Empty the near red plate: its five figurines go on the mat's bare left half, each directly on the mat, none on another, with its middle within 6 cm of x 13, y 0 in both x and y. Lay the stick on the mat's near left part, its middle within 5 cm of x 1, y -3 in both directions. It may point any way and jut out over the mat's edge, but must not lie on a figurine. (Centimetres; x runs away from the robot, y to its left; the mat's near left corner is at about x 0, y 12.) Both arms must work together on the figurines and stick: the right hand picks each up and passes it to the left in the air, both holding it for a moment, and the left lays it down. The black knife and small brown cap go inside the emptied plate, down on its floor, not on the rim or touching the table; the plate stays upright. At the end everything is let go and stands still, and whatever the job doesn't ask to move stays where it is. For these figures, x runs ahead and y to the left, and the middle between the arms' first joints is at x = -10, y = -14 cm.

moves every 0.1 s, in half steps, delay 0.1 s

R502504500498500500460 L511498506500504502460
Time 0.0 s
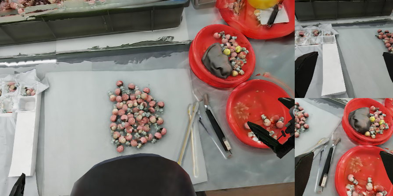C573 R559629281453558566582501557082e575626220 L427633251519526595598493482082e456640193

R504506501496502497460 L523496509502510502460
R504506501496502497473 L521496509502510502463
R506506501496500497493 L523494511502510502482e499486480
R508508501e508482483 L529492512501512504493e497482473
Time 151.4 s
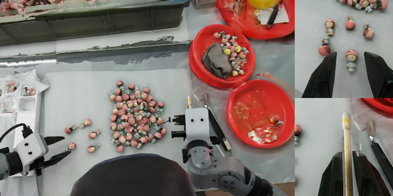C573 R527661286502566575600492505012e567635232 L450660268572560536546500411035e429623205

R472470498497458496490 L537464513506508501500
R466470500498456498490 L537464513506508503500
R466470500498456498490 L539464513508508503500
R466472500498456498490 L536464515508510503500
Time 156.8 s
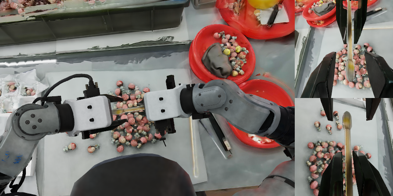C573 R494632282421561503486476596011e571608263 L488624281577559525514523404036e427614237

R499492508 L501512506
R499492506 L501512506
R499494506 L501506506
R499494506 L501506506
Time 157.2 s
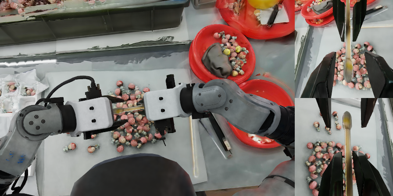C573 R494631283421561504486476596011e570608263 L488627281577559525513523404036e427615237

R501496506 L501508506
R501496504 L501510506
R499496504 L501508506
R499496504 L501508506
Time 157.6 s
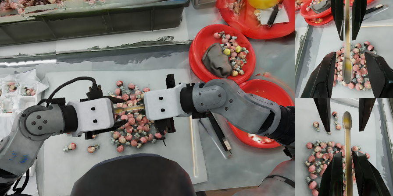C573 R494631283421561504486475596011e570608263 L488628281577559525513523404036e427616236

R501498504 L501510506
R501498504 L501508506
R499496504 L501508506
R499496504 L501508504
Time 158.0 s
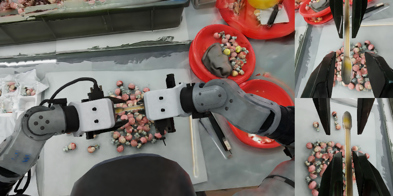C573 R494631283421561504486475596011e570608263 L488630282577559525514523404036e427617236

R499498504 L501508504
R499498504 L501504504
R499496504 L501500504
R499496504 L499500504502500502464
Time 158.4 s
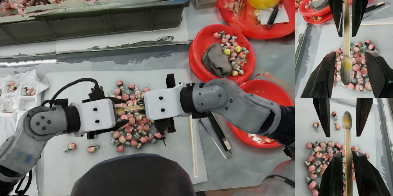C573 R494631283421561504486475596011e570608263 L489631282577559525514523404036e427617236

R499498504 L499500504502502502464
R499496506 L499500504502502500478
R501496508 L502502500500502500488
R501496506 L502500498500502500488
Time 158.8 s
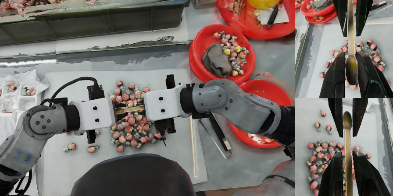C573 R494631282421561503486476596011e570608263 L488631283577558526514524404013e428617236

R499496506 L502502498500502502488
R499496508 L502500498
R499496508
R501496508
R499496506
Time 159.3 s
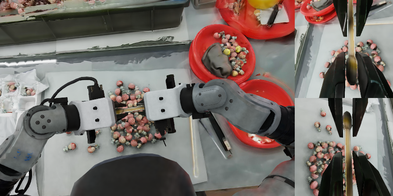C573 R494631282421561503486476596011e570608263 L488631283577558526514524404013e428617236

R499496506
R499496506
R499496508
R499496506
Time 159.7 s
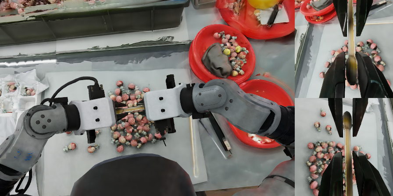C573 R494631282421561503486476596011e570608263 L488631283577559526514524404013e428617236

R501496508
R499496506
R499496506
R499496506
R499496506
R499496508
R499496506
R499496506
R499496504
R499496506
R499496504
R499496506
R499496504
R499496504
R499496504
R499496506
R499496506
R499496504502500500519
R499496504502500500519
R499496504502500500515
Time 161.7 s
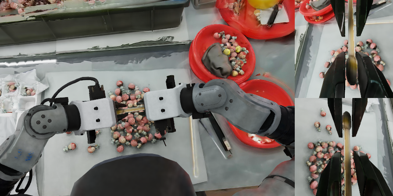C573 R494631282421561504486476596021e570608263 L489631282577559525512524404012e428617236

L495498507
L495498507
L495498507
L495498507
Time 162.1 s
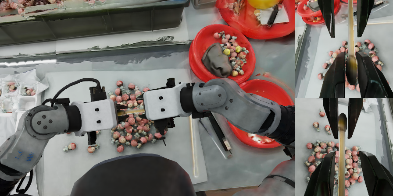C573 R494631283421561504486475596029e570608263 L489631282577559524511524404012e428617236

R506490499 L491500505
R512480498 L487502504
R512480498500502502500 L487502504
R518482500498510502511 L482504502
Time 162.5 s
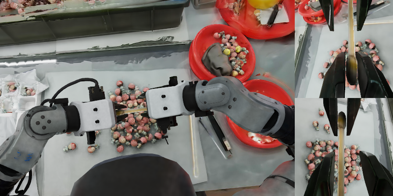C573 R496629283421561505486475596029e571607262 L488631282577559524512524404012e427617235

R524488501496516501511 L476506499
R526490499494518499507 L474506501502496500490
R524500501494520501500 L474506499
R522510503494522501500 L473506494500496500490
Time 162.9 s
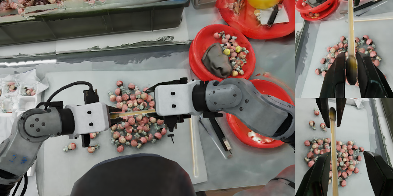C573 R499626284421561512495475597040e574605260 L485633280577559523512522403012e426617232

R524520505494526501500 L469508492
R518514504496520499500 L474504495
R518514504496520499500 L477506493502496498490
R518516504496520499500 L477508491
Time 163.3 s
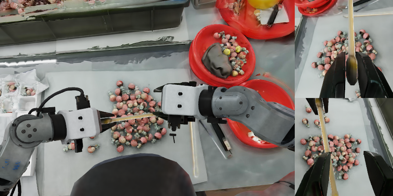C573 R503628286423560521508478597040e576606256 L481635278577559523513521403012e425617227

R522520505494524499500 L474510486500494500490
R522518505494522499500 L474506486
R522518505494522499500 L476508483500496500490
R520518505494522499500 L480508481500498500490
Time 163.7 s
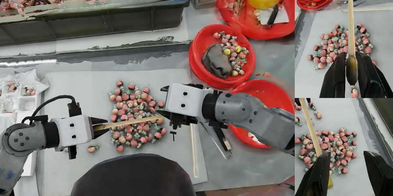C573 R506631287426561529521480596040e577607254 L477638275577559524516519403012e424617221

R520518505494522499500 L480508481498498500490
R520520503492522501500e508498485 L480508481
R514516500494516501500e508494487 L483506488500498500490
R512514500494514501500 L483506488500496500490
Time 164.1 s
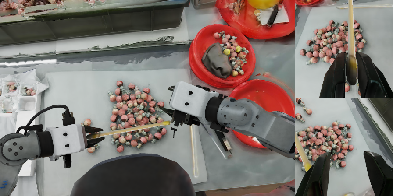C573 R509634289431562538534482592040e578607252 L475640271578558523517516403012e424616215

R512514502494516501500 L482508485
R518520500494520499500 L479514479498496502490
R520522501494522499500 L478512481500496502490
R514516498494516499500 L483506488
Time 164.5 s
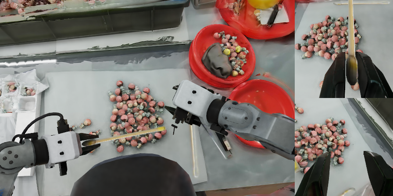C573 R512635290435562544544483588040e579607250 L472642267578558523519514403012e424616210

R514516500494514501500 L485506488500498500490
R516518500492516501500 L484510484498498500490
R520520503492520501500 L479516477496496499490
R520520503492522501500 L479514479496496499490
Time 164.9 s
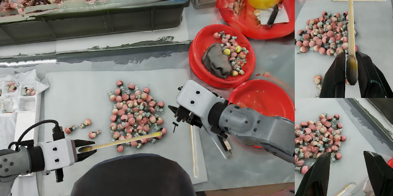C573 R514637291439562549552485584040e580609248 L470644264578558523520512403012e425616206

R516518498494516499500 L484510486
R516518498494516499500 L484510486
R518518500492518499500 L482514482496496501490
R520522501490522501500 L479516477496496501490
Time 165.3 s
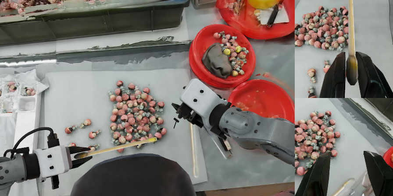C573 R517639292444563554561487578040e580610247 L467646261578558523521511403012e427617202

R520524501490522501500 L479516477496496501490e514508474
R515522496492516501500 L484512484
R514520498492516501500 L484512482496498499490
R516520498492518501500 L483514478494498499490
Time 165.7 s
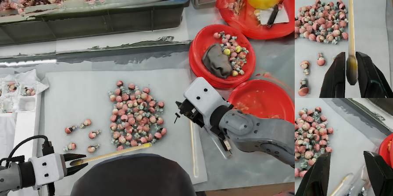C573 R520641293451564559570489570040e580612246 L465648257578558524523509403012e429618198

R518524498490520501500 L479518473494496499490
R519526496490520501500 L479518473494496501490
R513520496492514501500 L484512482
R513520496492516501500 L484512482
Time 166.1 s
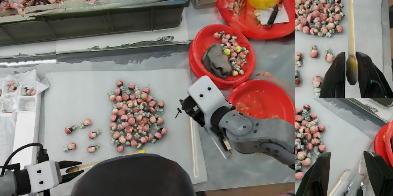C573 R523643295457565563578491562040e579613245 L462651253578558523524506403012e431618195

R515522496492518501500 L483514478496498499490e500482488
R517526496490522503500 L481518473494496499490e502480484
R519526496490522503500 L481518473494496497490
R513520496490514501500 L488510484497496496490
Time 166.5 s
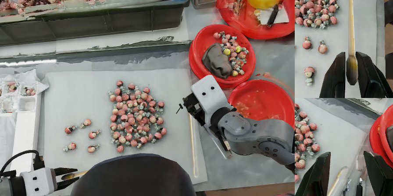C573 R525645296464566566585493553040e579615244 L459653250578559522525504403012e431616193

R515522496490516501500 L488514482494498497490
R519524496490520501500 L489518478494498499490e499486494
R522526499490526503500 L486524472492496499490e499484492
R517524496490520503500 L489520476494496499490
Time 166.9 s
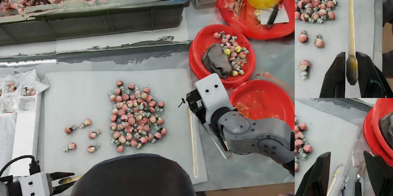C573 R529648297472568568590495543040e579617244 L457655247578558522526502403012e432616191

R517526496490522503500 L492520485
R521528497488524500500 L492522487496498497490
R523528497488526502500 L492528485494498499490
R515522494490518501500 L494522485494498499490e494490503
